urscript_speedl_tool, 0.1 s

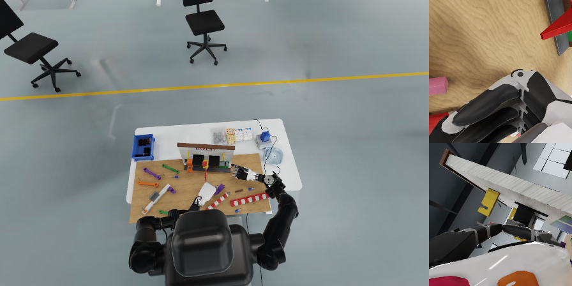R 104 1115 469, -81 -47 35, -29 84 45, 0, tips -23 133 184, -25 158 191, -32 130 140, -50 131 137, -69 135 136. L 5 1247 341, 41 86 30, 55 -49 67, 32, tips 26 121 190, 26 173 196, 33 132 138, 50 134 137, 68 137 134. Camera 1314, 0 87 49, 100 0 0

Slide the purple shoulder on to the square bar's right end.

speedl(in_tool([0.003, -0.086, 0.021, 0.05, -0.22, -0.07]), a=5) # right
rq_move(222) # right
set_thumb([0.000, 0.000, 0.000]) # right
set_index([-0.002, 0.010, 0.006]) # right
set_middle([0.000, 0.000, 0.000]) # right
set_ring([0.000, 0.000, 0.000]) # right
set_little([0.000, 0.000, 0.000]) # right
speedl(in_tool([-0.020, 0.038, -0.064, 0.05, -0.14, -0.01]), a=5) # left
rq_move(255) # left
set_thumb([0.000, 0.000, 0.000]) # left
set_index([0.000, 0.000, 0.000]) # left
set_middle([0.000, 0.000, 0.000]) # left
set_ring([0.000, 0.000, 0.000]) # left
set_little([0.000, 0.000, 0.000]) # left
